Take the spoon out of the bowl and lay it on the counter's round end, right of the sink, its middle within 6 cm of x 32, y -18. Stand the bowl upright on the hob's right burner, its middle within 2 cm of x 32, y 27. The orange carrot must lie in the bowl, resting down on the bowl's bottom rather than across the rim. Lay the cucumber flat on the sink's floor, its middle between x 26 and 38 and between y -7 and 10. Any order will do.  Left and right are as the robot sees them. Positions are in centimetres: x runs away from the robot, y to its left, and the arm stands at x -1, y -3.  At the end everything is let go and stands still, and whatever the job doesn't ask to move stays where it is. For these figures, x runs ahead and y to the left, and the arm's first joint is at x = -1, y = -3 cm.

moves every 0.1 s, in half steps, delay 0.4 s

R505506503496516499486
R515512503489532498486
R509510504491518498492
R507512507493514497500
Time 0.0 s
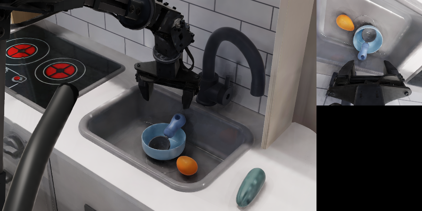C535 R504617417505596527404497529056

R509512504491520498500
R509512506490520500500
R507514507490520500500
R507514505492522500500
R505516503492520500500
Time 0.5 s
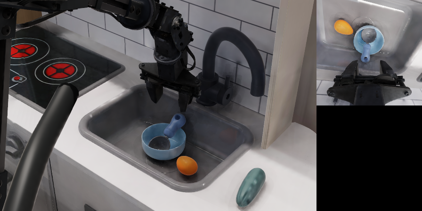C535 R506619417509597521412498548043

R505510503494510499500
R504504501
hold
hold
hold
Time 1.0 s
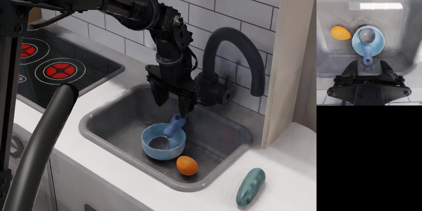C535 R507622418511599513423500564043

hold
hold
hold
hold
hold
hold
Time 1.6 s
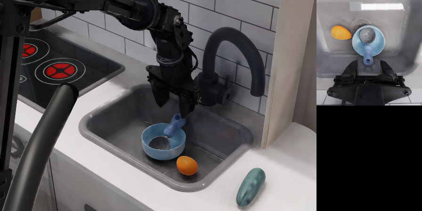C535 R507622418512599512423501564043

R497528494
R492556489
R497548496
R500532498
R507512503
R509504504
R511500504500500498494
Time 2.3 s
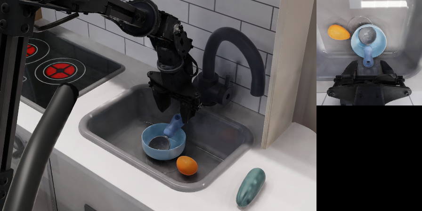C535 R508627418512598513423501564043

R513496504502500498494
R508498500502500500491
R506500499500502500494
R504500501500502500474
R504500499500500500476
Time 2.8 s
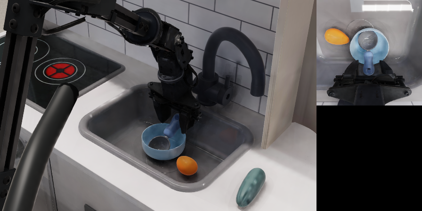C535 R508630418512599511423502564039

R504500499502500500487
R504500497500502500488
R502500498500500500488
R500500500500500500488
R501484504
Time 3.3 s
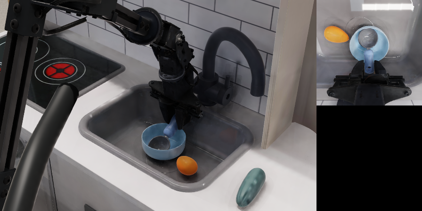C535 R508630419512599511423502564021

R503468507
R503444506
R500428502
R500446502
R501472506506500497490
R500492502
R498494502
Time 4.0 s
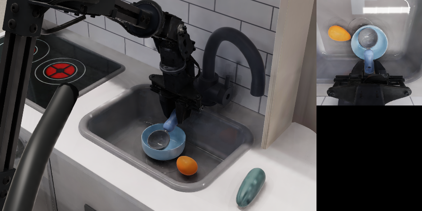C535 R508625418511599508423503564021

R500494500
R500496500
R500496500
hold
hold
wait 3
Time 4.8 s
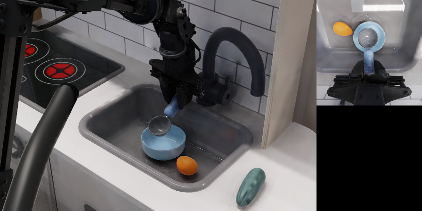C535 R508620419512599510423503564021

R503488495498498502490
R507476493
R515474471496496503490
R525474448495494505490
R527484431493496507490
R526492424493498507490
R522498422491500508490
R524496424491500508490
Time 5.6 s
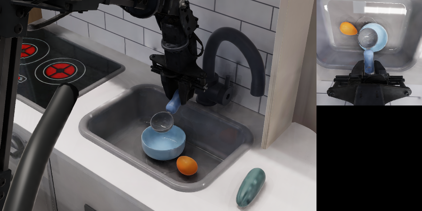C535 R510616416511599508420504560021

R522494424491498508490
R522496422491498508490
R522496422493498507490
R522496422493498507490
R526496424491498508490
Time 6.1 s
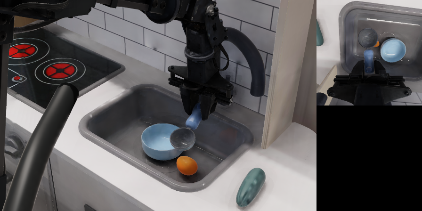C535 R516613400507600503416504554021

R528496425491500506490
R543496441491500506490
R557496456491498508490
R570494474491496506490
R575502489489496506490
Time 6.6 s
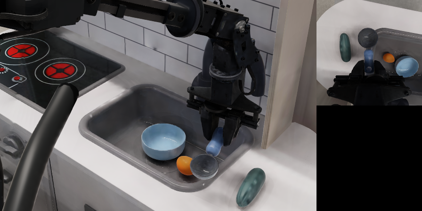C535 R522611383502600497413503549021

R577506495489496506490
R575508498489496506490
R565526498491494506490
R551540498491494504490
R534538495493498505490
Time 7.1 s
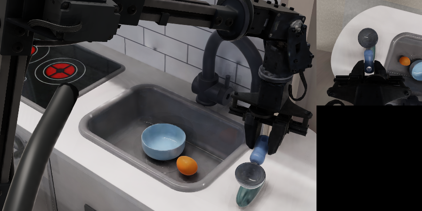C535 R535608377497599490411502545021

R516536497495498505490
R507536495
R505534495
R503530495
R501526494
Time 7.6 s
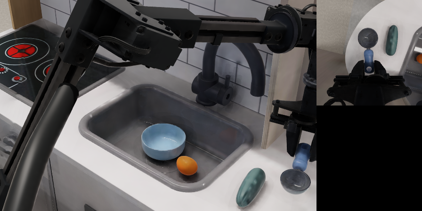C535 R547612377495599484409502541021

R503524493
R501524494
R498526492
R499526494
R499520494496500503515
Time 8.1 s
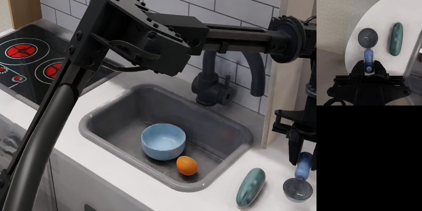C535 R548616378495599484409502541021

R498514492496500503515
R499512494496500501511
R499512494
R499510494
R499510494
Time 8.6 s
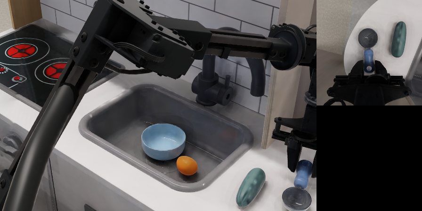C535 R549619377495599484409502540028

R499508496
R500506500
R500504498
hold
hold
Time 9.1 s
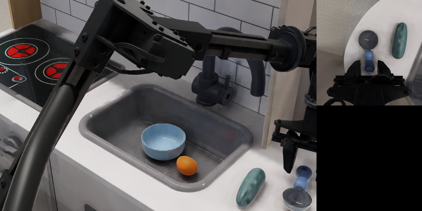C535 R549620377495598483408502540034

hold
R504484501
R509468504
R505446505502498500500
R499430504
R471450506506498497490
R449466508509498494490
R431484509507496495494
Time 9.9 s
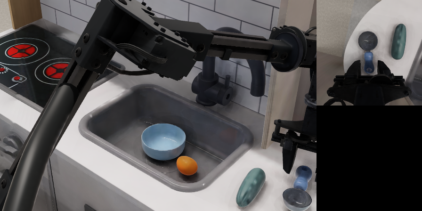C535 R548619377493598481408501540034

R427498510507496497500
R421500515508496498500
R423500515508496498500
R426500517507496497500
R424500517507496497500
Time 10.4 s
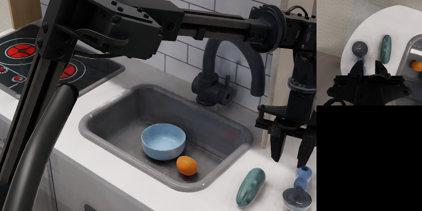C535 R540612374495598483408503539025

R428502530507496497500
R435504543508494498500
R453504562508494498500
R465504572506494499500
R475506580508494498500
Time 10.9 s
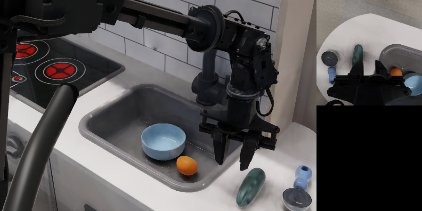C535 R523614376498599487408503538025

R475510582508494498500
R480510583508494498500
R480508583506494499500
R484504556504496499500
R485512548504496501500
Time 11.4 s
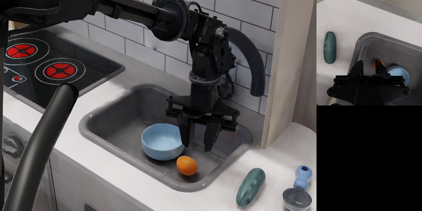C535 R514616389499600491407503537025

R485518548506498501500
R487520547506498499500
R488510531
R492512522
R495516515504498501500
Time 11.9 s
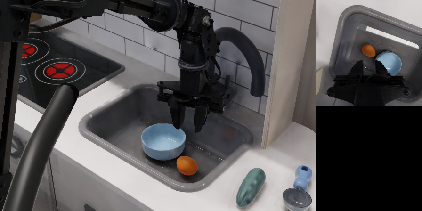C535 R512619402501600493406503534025

R497518515
R496514511
R494514511504498499500
R492514512
R494514509
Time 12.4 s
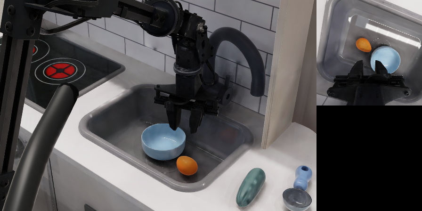C535 R511624407502600495406503534025

R494512509
R491508508
R493504507
R493500507
R493500507
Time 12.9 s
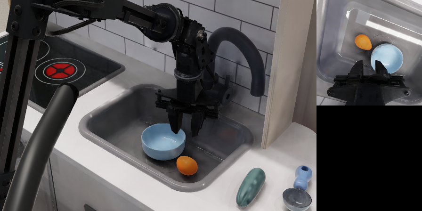C535 R512627408503600498406504534025

R493498507
R493498507
R493500505
R496500503
hold
hold
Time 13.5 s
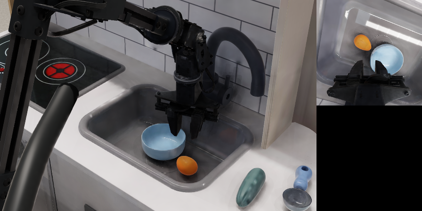C535 R511628409503600497406504533025

hold
R500528500
R500552500
R495544497
R495522493
R497506496
R498504498500500502494
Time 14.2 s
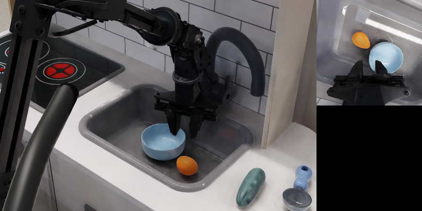C535 R511630410504600500406504533025

R499504496500500502494
R499502496500502500492
R499504496498500500495
R500502498500500500495
hold
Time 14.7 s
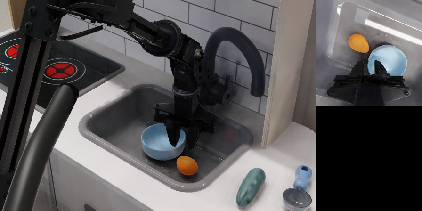C535 R511634410503600499406503533021

R502502498500500500487
R500502498500500500488
hold
hold
hold
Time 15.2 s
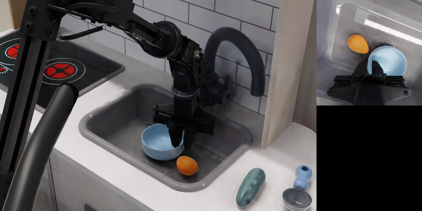C535 R510635410502600499406503534009

R505486503
R508468511
R506444509
R505426503
R505444507
R508466511505500495497
R505486505
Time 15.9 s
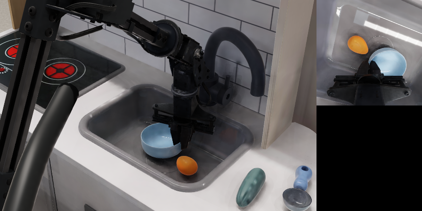C535 R510634409501600497406502533005

R505490505
R505488507
R503488506
R503492504
R502496502
R502496502
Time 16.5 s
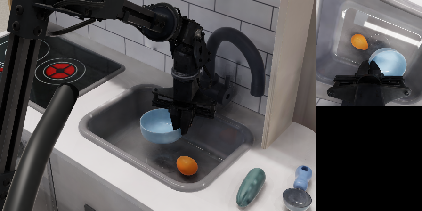C535 R510627409501600497406502533004

hold
hold
hold
hold
hold
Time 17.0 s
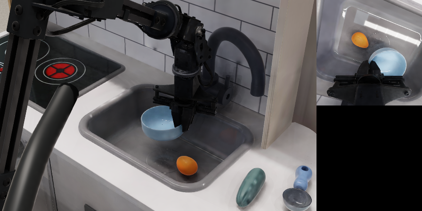C535 R510626410501600498406502533004

R500476502500504502497
R499452504500506502497
R487442517502506498497
R471444528502508498497
R452464538502506500497
R437484545502504500497
R431494544500504500497
R427498545500502500497
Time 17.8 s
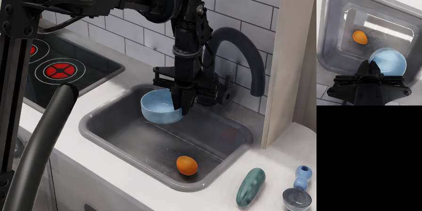C535 R509617411501600497408502538004

R427500545500502500497
R427500545498502500497
R429500544498504500497
R427506543498504500497
R427506543498502500497
